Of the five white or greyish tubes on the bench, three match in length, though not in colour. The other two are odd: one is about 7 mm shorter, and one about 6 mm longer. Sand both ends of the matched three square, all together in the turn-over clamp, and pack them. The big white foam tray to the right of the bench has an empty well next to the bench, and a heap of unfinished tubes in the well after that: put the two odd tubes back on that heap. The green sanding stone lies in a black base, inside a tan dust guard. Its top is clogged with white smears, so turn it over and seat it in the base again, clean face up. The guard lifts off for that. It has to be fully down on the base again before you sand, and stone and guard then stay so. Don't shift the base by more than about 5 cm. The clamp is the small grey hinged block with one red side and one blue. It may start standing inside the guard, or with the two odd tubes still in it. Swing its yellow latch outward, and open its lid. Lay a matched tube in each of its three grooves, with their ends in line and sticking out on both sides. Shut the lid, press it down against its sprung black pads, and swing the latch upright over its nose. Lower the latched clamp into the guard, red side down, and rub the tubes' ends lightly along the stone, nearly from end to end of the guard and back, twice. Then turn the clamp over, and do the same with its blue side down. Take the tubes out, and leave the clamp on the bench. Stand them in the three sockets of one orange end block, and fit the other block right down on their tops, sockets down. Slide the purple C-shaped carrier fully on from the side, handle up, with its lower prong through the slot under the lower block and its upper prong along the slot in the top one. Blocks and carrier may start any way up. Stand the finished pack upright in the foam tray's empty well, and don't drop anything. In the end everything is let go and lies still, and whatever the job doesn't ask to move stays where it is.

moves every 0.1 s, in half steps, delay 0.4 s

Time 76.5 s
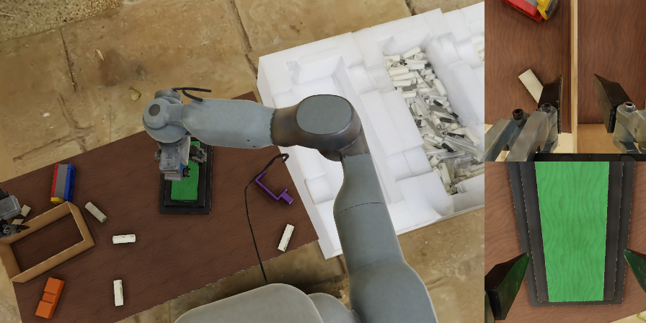C573 R463804340500600498400500502085e545696323 L364799300523597512548499413028e386655250

L505514506
L504512507
L504512507
L504510507
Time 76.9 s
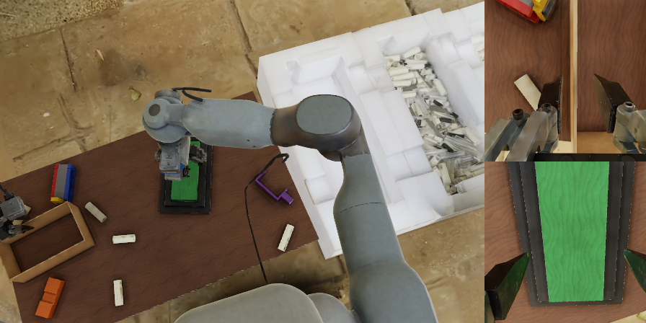C573 R463804340500600498400500502085e545696323 L365803301523597512548499413028e386658252

L505510506e495508496
L505506506e495506494
L503502505
L501500504
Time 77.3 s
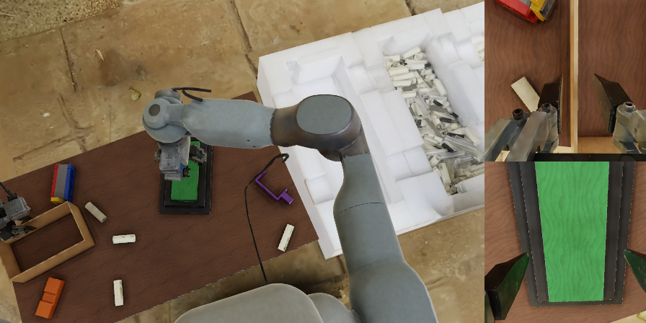C573 R463804340500600498400500502085e545696323 L366805301523597512548499413028e386659253

hold
hold
L499500502502500501473
L499500502502500501473
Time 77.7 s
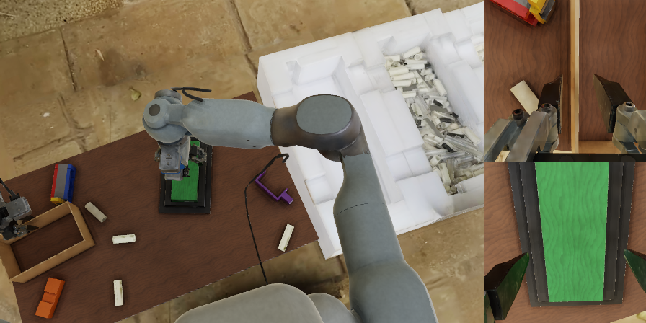C573 R463804340500600498400500502085e545696323 L366806302523597512548499412028e386660252

L502500501500500500483
hold
hold
hold
hold
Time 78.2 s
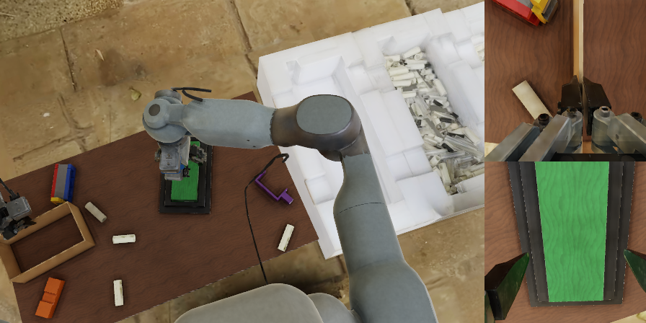C573 R463804340500600498400500502085e546696323 L366806302522597513548500412003e386659252

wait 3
R519500499501500502500 L506470502500498500498
R539500497505500506500 L511440503500496500498
R542500498504500507500 L510432509
R536500490502498507500 L530452517501488498498
R536500492503498505500 L554468522501480498498e506464481
R535500494503498505500 L561474525501482498498e505468483
R533502493505500506500 L568482531502482499498
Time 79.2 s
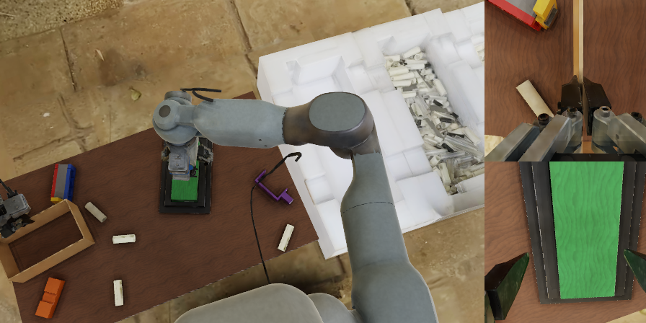C573 R469804340496600500400496502085e553695324 L368797303522597513550500413003e387654250

R533502493505500506500 L567492533502480501498
R530502492503498505500 L569494529501482498498
R529500494503500505500e546508493 L567496528501480498498
R528500496503500505500e547510491 L566498530500478500498e501496498
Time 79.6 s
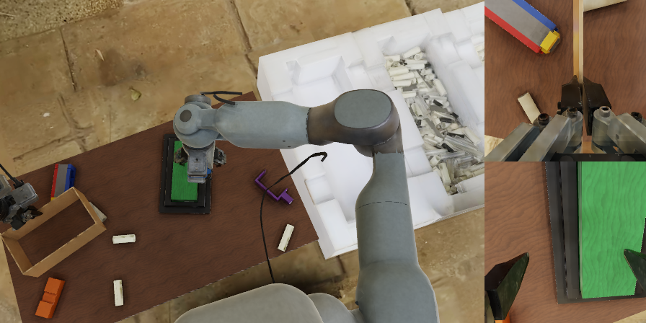C573 R475804339493600502400493502085e562694324 L376793306520597515561500421003e388648248

R526502491501500504500 L569498529501482498498e499500498
R524502490501498504500 L570496531503480497498
R523502492501500504500 L568498531500478500498
R523504492501500504500 L569500529500482500498
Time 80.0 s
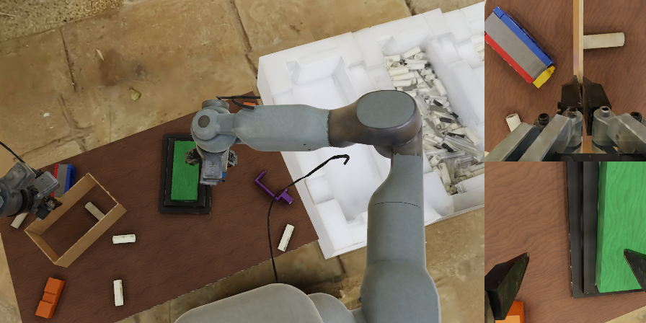C573 R482803340489599506401489502085e572694323 L390792313516597518574500433003e390645249

R521504494 L569500529501482498498e503508511
R521504492501500502500 L567502526501478498498e501512511
R519504493503500505500 L567500528501480498498
R519504493 L567500526500482500498
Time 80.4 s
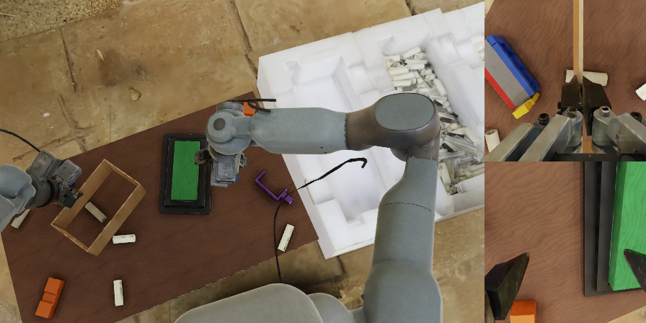C573 R487803339486599507401486502085e579694322 L402791319514597521583500444003e391645250

R519506493 L569500529500480500498
R514504494501498502500 L567500526501482498498
R512504495 L565500528500480500498
R512504493 L566500530500478500498
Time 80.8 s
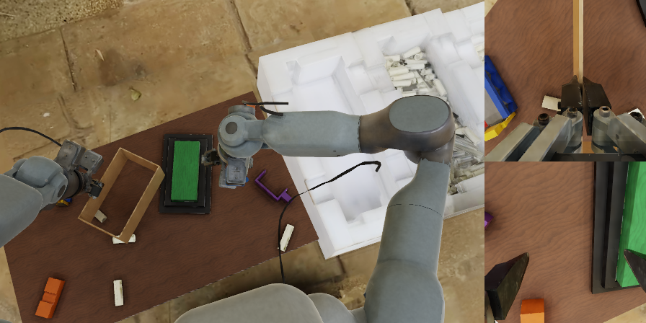C573 R491803338483598508401483502085e585693320 L416792325510597523592500460003e393646255

R510504495499500502500 L567500528502482501498
R510504495e517510493 L562502529502480501498
R510504495 L563504527500480500498
R506504493 L557504527501484498498
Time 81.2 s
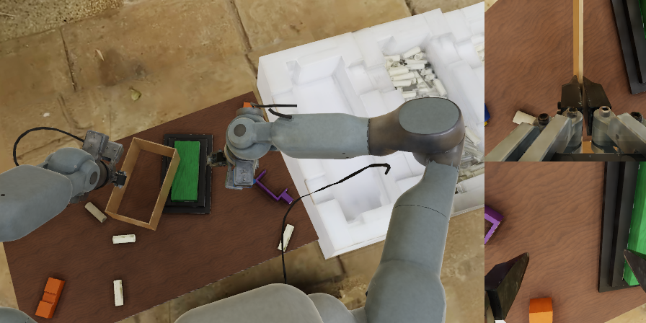C573 R494803338482598509402482501085e589693319 L429791331506597524597500475003e398648262

R503502497 L535502521502490499498
R501502496 L520512516502492501498
R501502496 L517518513500492500498
R501502498 L517520511500494500498
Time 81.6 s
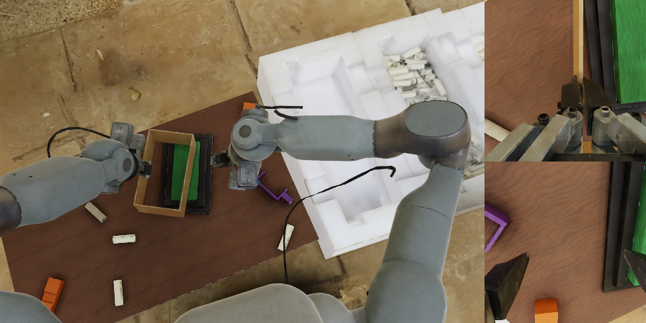C573 R495803338481598509402481501085e591694318 L440792335503597525599500487003e404650268

R502502499 L511516512e492530506
R501502498501500502500 L510512509502496501498e487532502
R501502498 L508510507
R501504496 L508508507500496500498
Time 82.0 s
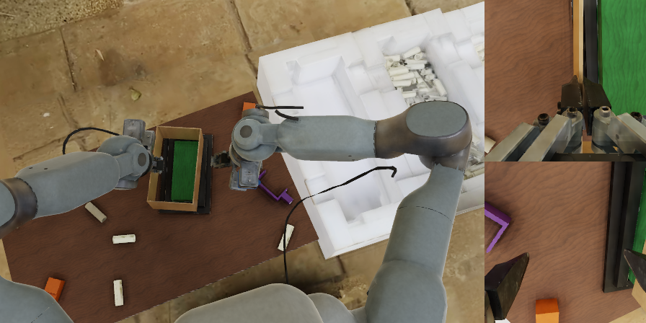C573 R496803338481598509402481501085e591694318 L445795338502597525600500494003e406653272

L506508508
L508508509502496501498e491522502
L507508506e486526498
L505506504
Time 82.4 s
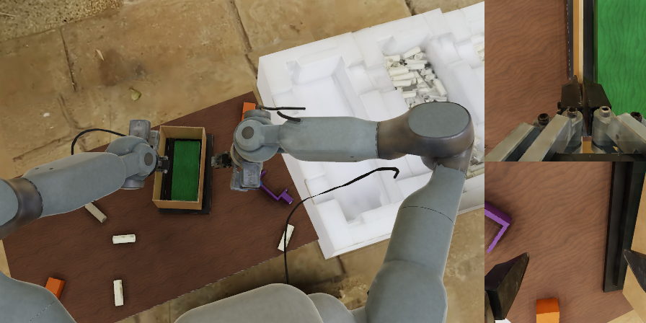C573 R496803338480598510402480501085e592694318 L447797339501597525600500495003e406657274

L501500504
L496498505
L496498505
L496498505
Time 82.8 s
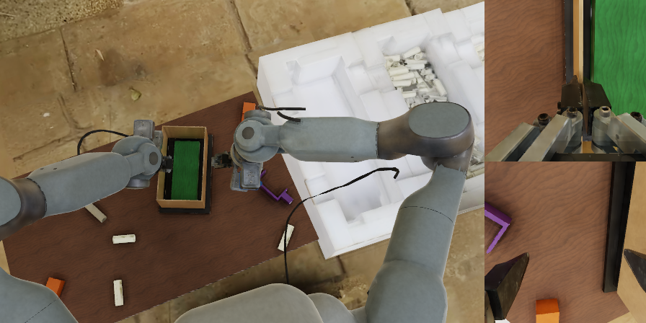C573 R496803337480598510402480501085e592694318 L449799339501597525600500497003e405661274

L497498503
L497498503
L497498503
L497498503
L497498503
L497498503
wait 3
L499504502
L499508502
L500510500
L501512498
L502514501e490520497
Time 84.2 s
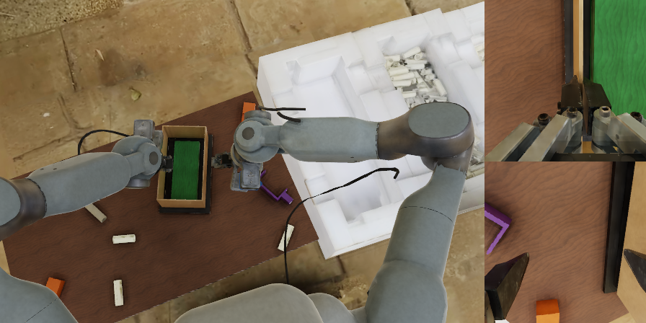C573 R496804337480598510402480501085e592694318 L448799340500597526600500498003e405661274

L502516499e489524497
L501510496
L501510498
L500510500
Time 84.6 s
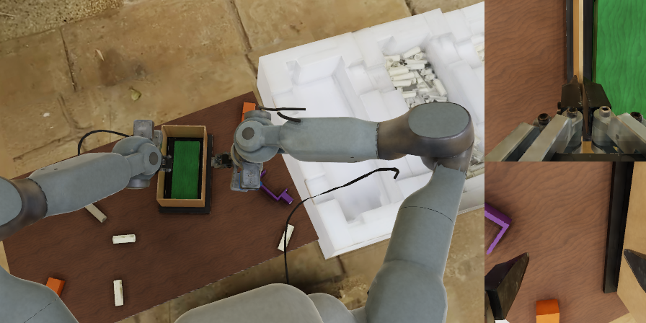C573 R496804337480598510402480501085e592694318 L448801340500596526600501498003e405662274

L501510498
L500512500
L500514500
L498512499
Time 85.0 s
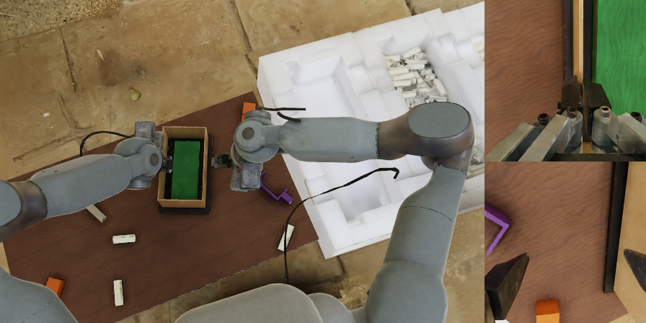C573 R496804337480598510402480501085e592694318 L449803340500597526600500498003e404665274

L498508499e492512498
L500500500
hold
hold
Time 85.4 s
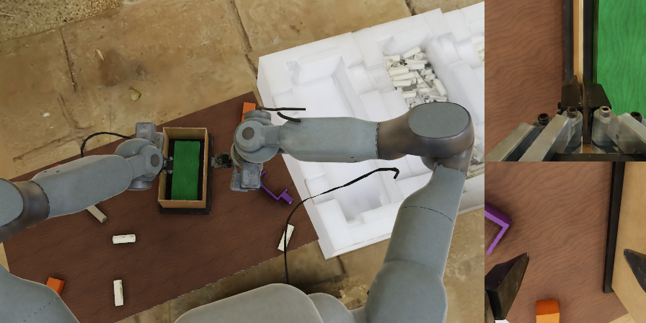C573 R496804337480598510402480501085e592694318 L449804340500597526600500498003e404667275

hold
L500500500500500500525
L500500500500500500525
L500502500500500500520
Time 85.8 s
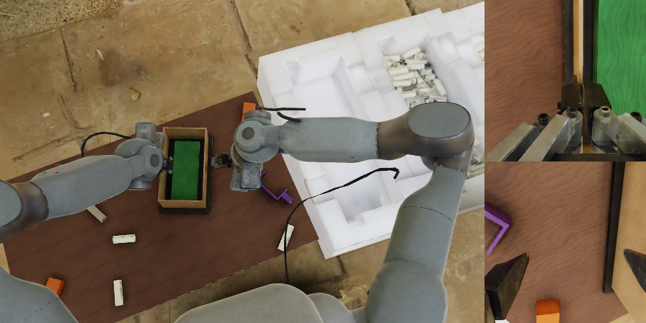C573 R496804337480598510402480501085e592694318 L449804340500597526600500498003e403667274

L498502499500500500506
hold
L499502496
L501502496
L501502496
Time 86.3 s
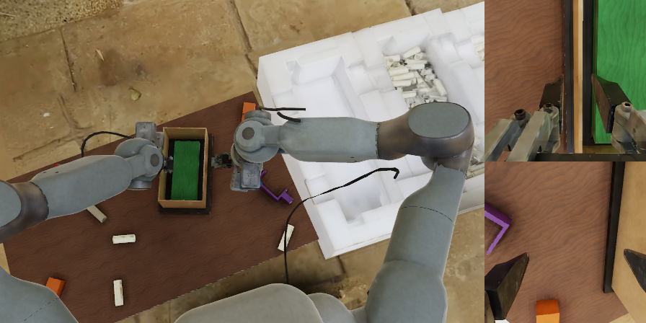C573 R496804337480598510402480501085e592694318 L448804341500596526600500498027e403667274

L501502496
L501502496
L501502496
L501502496
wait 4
R498470493498502499460 L499488496
R497440489496506501460 L498472491
R490422491497506503461 L498462493
R486430477494512507480 L497462497
R483440459489518509491e524502489 L496466499
R485450458489516507500e520508489 L494470500
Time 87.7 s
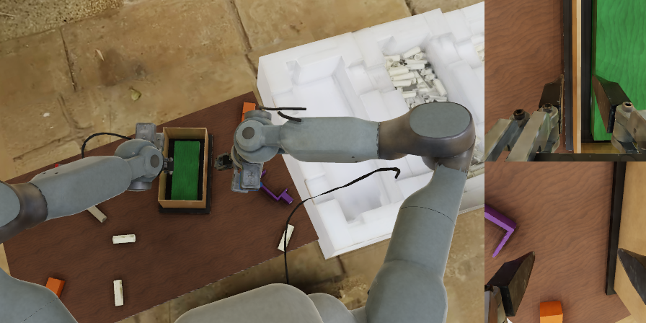C573 R496799335481598508402481504056e593693317 L449802339500597526600500498027e402666273

R478470448487520509500 L485474508e484496483
R474484434484526512500 L477478514e484498485
R483494451489516509500 L483484516
R481496452487516509500 L483486514
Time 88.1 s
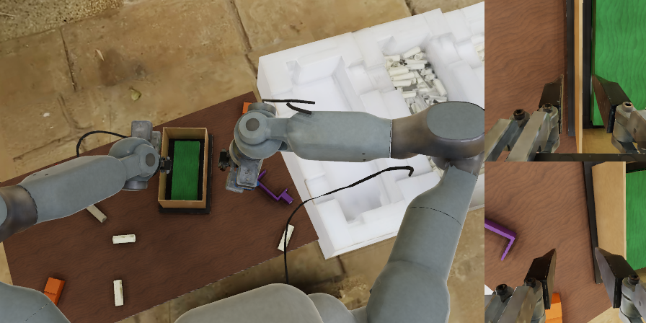C573 R494787330477597504404477516037e597691316 L448796338500597526600500498027e400662271

R471496443483526509500 L476484516
R480498454488516507500 L479488515
R475498457487516509500e505532491 L476494516
R464498452484528512500 L471498519
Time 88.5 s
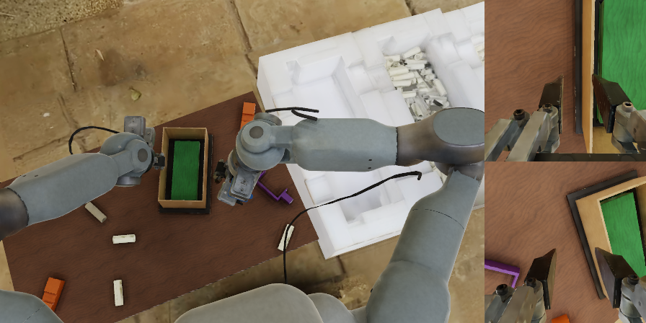C573 R490785319471596499410473534037e599694314 L445793339501597525600500497027e398661268

R455500441480532513500 L464498523
R454498444480530513500 L466498521
R445496454480528513500 L472500517e511488505
R442496456480528513500 L472502517e512486508
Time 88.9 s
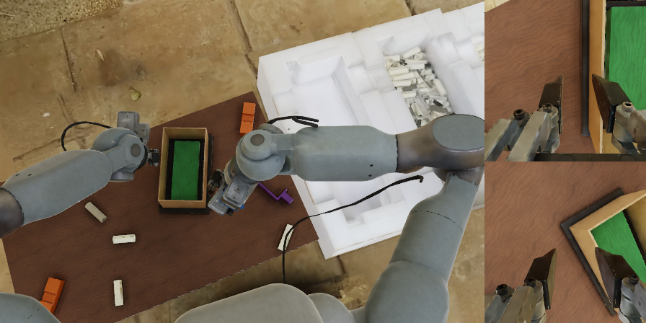C573 R484785310464593495419472552037e600700313 L440792342501597526600500497027e398661267

R438496465480530513500 L474500517
R435498466480530513500 L474500517
R429498472481530513500 L480500513
R430500483482528511500 L482502511e512490508
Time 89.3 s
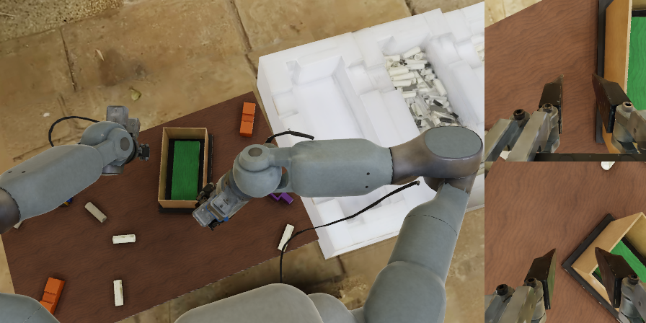C573 R475785301456589491434474570037e599708311 L435792345501597526600500498027e398660267

R456502499492516506500 L488502507e516486511
R452502500492516506500 L487498509
R437500496487522509500e453500517 L486498511
R440502492488518507500e454504515 L489498509
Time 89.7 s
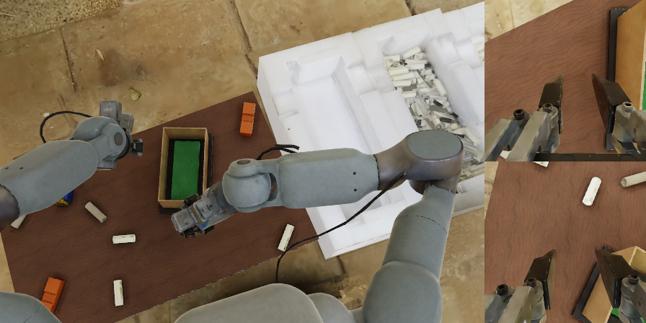C573 R460784294444582489456482588037e592713312 L431793348501597526600500498027e399659268

R444514500489518507500 L492500506e514488508
R437526502487522509500 L493502504e516486509
R443532493485520508500 L490498505
R457544498489516507500e465522498 L491496508
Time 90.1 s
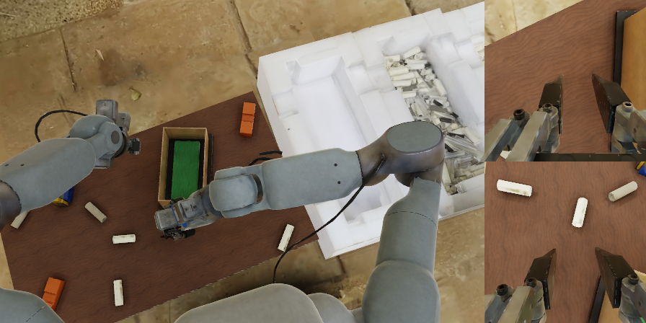C573 R450785293439579490468487594037e585712315 L429793349501597526600500498027e400658269

R468558501492512506500e468510503 L496496507
R480564504493510502500 L496498507
R486540504496508501500 L497498503e516486509
R492534498 Le518484510
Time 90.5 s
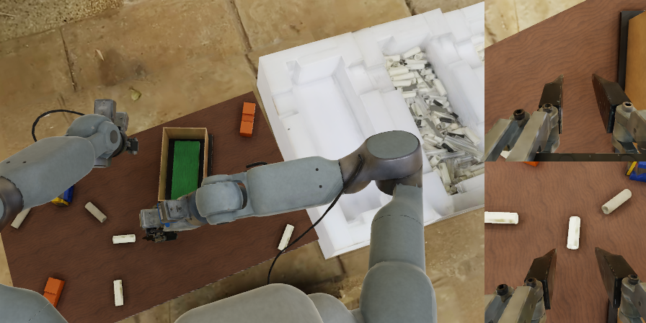C573 R438791292432573492483495598037e578721314 L428793349500597526600500498027e402657270

R490530499498504501500e481494507 L495496503
R494534500e483490509 L497496503
R495528503499502502500 L499498504
R494518505 L499498504
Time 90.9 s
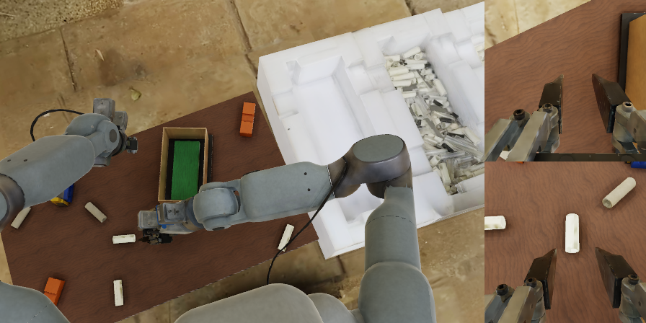C573 R435800293432573494488497599037e574723313 L428794350501597526600500498027e403656271

R496516501 L499498502
R494512498498502501500e488492507 Le513490506
R494510498e487488509 Le515488507
R497510503 L497496503
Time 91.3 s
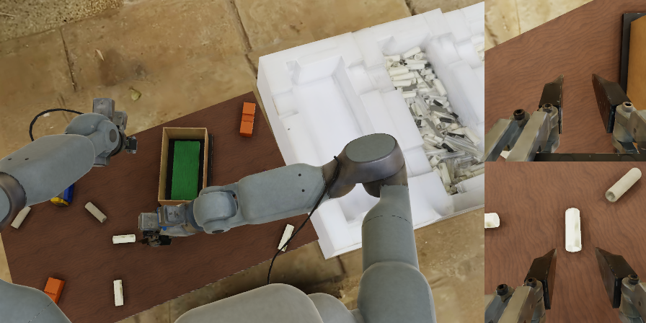C573 R434806293431572494490498600037e571723314 L427793350500597526600500498027e405655272

R494508505 L497496503
R494508500 L499496504
R494504498 L499496504
R497502497 L499496504
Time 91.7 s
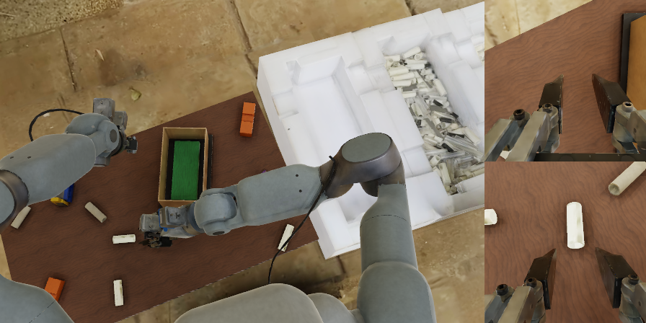C573 R434809293431572494491500600037e570723314 L427794350500597526600500498027e406654272

L501496502
R496498499 L499496502
hold
hold
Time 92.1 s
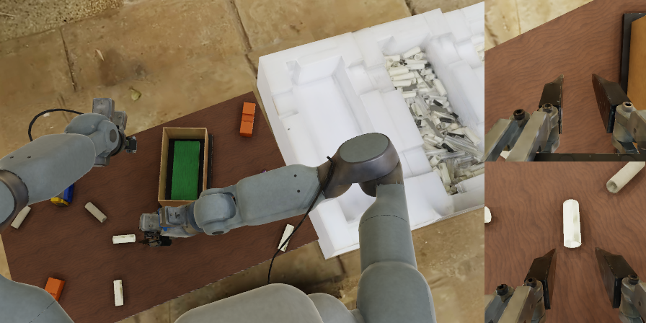C573 R434810293431572494491499600037e570723314 L427794350500597526600500498027e406654272

hold
R487510496
R476522495
R477526493
R490516499
R491512502
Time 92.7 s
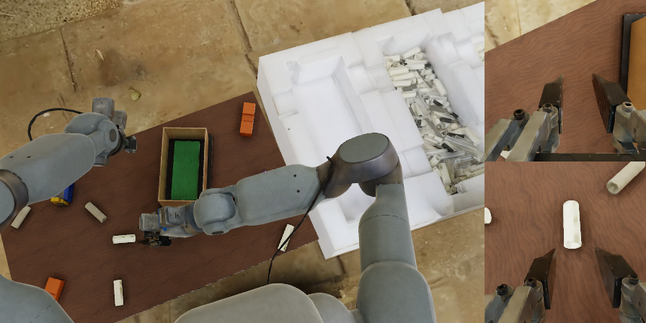C573 R433811293430571494491499600037e568724314 L427793350500597526600500498027e406654272

R487512500
R488514498
R492512498
R492510500
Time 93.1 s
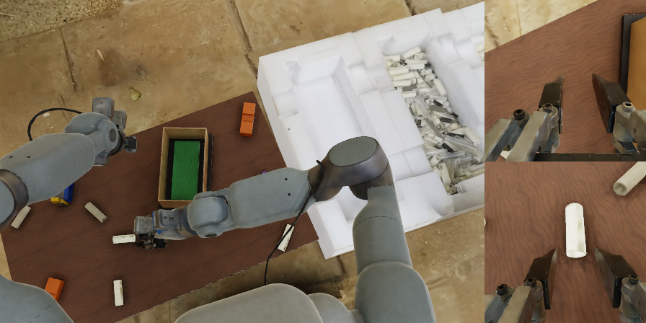C573 R429814293430571494491499600037e564726313 L427793350500597526600500498027e406654272

R490510499
R492510500
R494508498
R498504499
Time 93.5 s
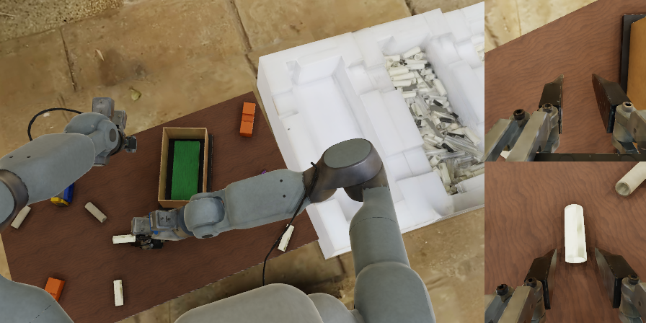C573 R427817292430571494491499600037e562727312 L427793350500597526600500498027e406654272

hold
hold
hold
R500500500500500500464
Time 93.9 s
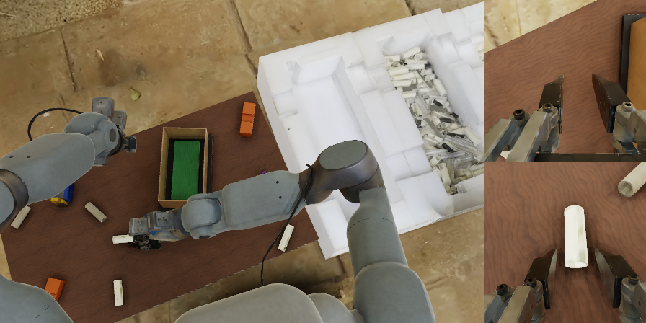C573 R426818292430571494491499600037e561728312 L427793350500597526600500498027e406654272

R500500500500500500464
R500500500500500500476
R500500500500500500482
R500500500500500500482
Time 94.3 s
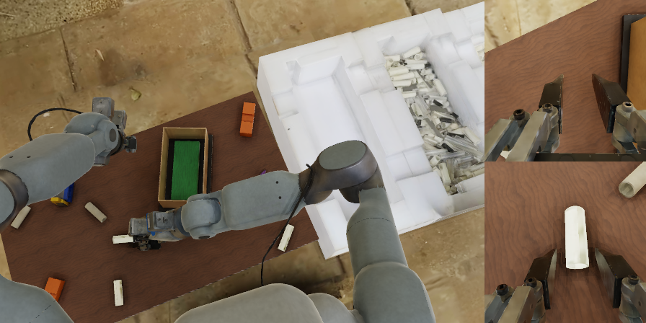C573 R426818292430571494491499600025e560728312 L427793350500597526600500498027e406654272

R500500500500500500482
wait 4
R510460503
R517418505500504500490
R540402520501508502490
R563412521501510504490
R585432523500514500490
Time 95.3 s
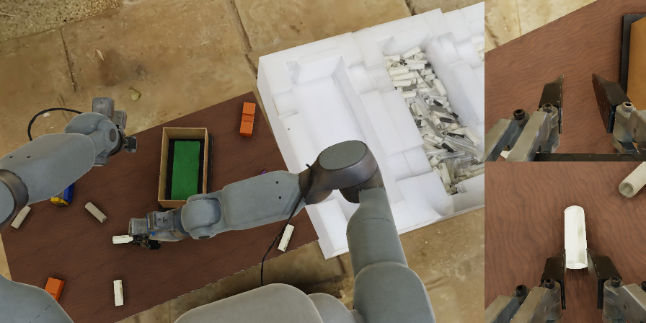C573 R427817291431572494491500600019e563726312 L427793350500597526600500498027e406654272

R585432521500514500490
R574444518499512502490
R567462520499510502490
R564472517500510500490e561462491
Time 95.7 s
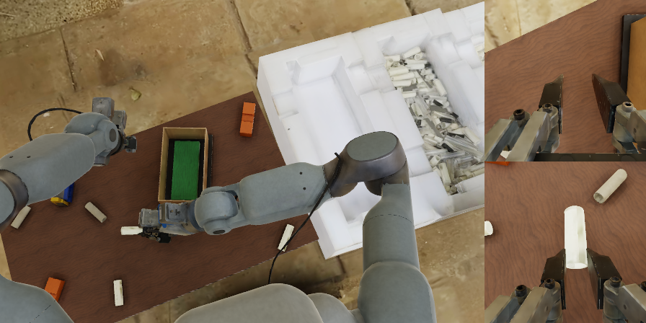C573 R437802296430572499498500600019e575721314 L427793350500597526600500498027e406654272

R565478521502512501490e560462489
R565486520502510501490
R570494519500510500490
R569494521500512500490
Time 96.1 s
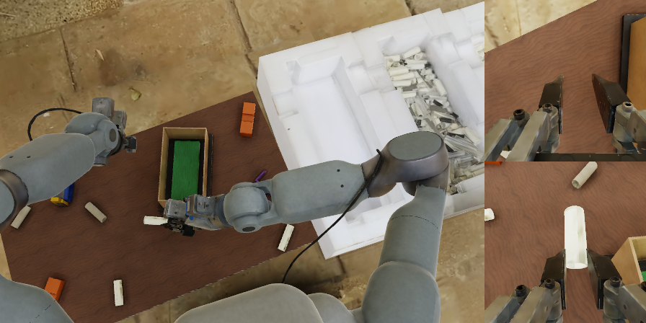C573 R452794300430572505507500600019e591715311 L427793350500597526600500498027e406654272

R568494518500512500490
R568496518500512500490
R570498519500512500490
R570500517500512500490
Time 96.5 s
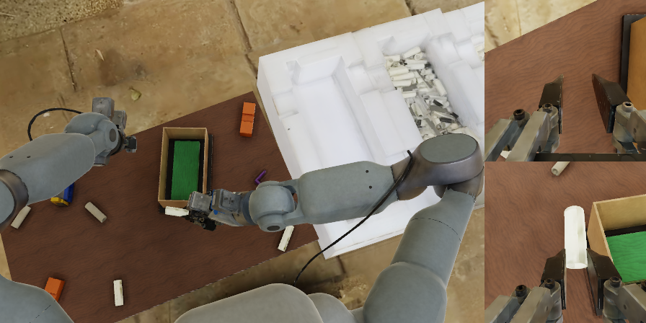C573 R468791306431572512517500599019e605708306 L427793350500597526600500498027e406654272

R568500516500510500490
R568500516498510499490
R570498519498512499490
R570498519500512500490e550480444
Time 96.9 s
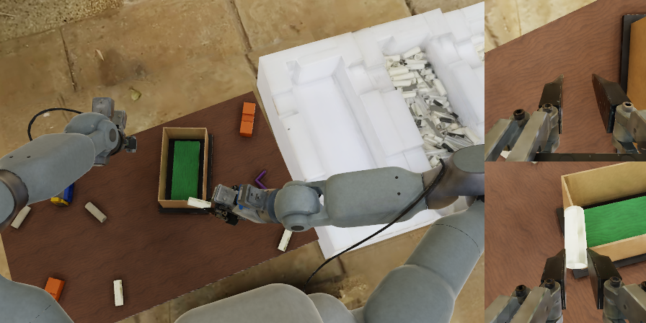C573 R482791311432571518525499597019e617703299 L427793350500597526600500498027e406654272

R570500519500512500490e547480441
R569500521499512502490
R566498522500512500490
R571498521500512500490
